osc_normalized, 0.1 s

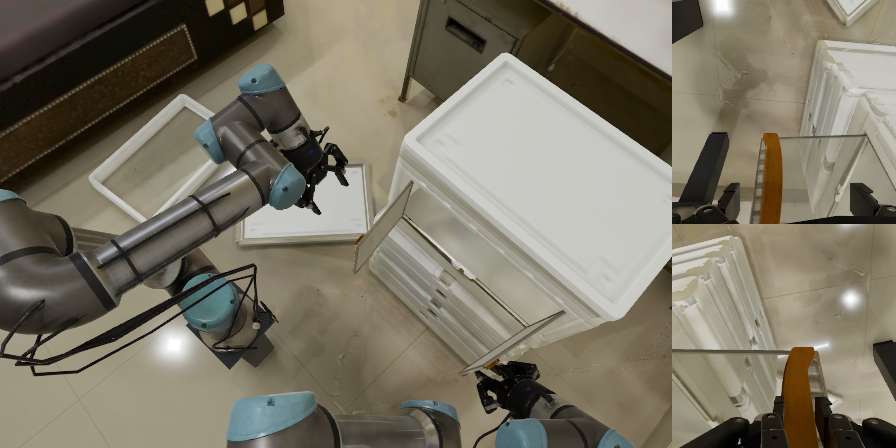R 285 -221 580, 18 56 -81, -96 29 -1, 28. L 337 255 679, 2 -56 -83, 100 1 2, 88. Camera -7 -60 1572, 31 27 -91, 66 -75 0

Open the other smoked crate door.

[-0.002, -0.009, 0.000, -0.005, 0.003, 0.011, 1.00, 0.000, 0.000, 0.000, 0.000, 0.000, 0.000, -1.00]
